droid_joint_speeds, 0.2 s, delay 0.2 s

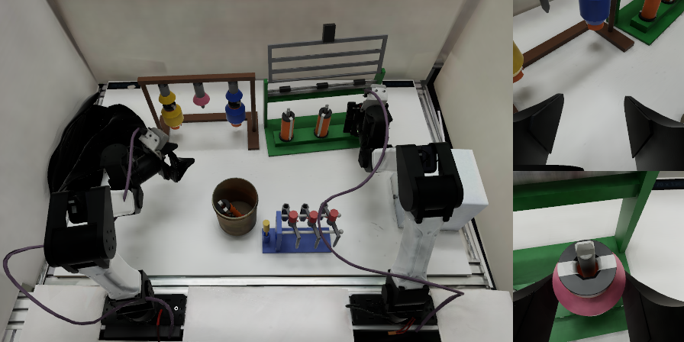R joints 4 117 60 41 8 1, 547 -287 87, 96 -6 -27, -6 -100 2, 60. L joints 9 93 31 50 51 9, 391 235 127, 73 -67 -13, -68 -73 0, 68. Camera -178 14 954, 52 1 -85, 0 -100 -2

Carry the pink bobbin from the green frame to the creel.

[0.00, 0.01, 0.00, 0.00, 0.00, 0.00, 0.33, 0.00, 0.00, 0.00, 0.00, 0.00, 0.00, 0.19]
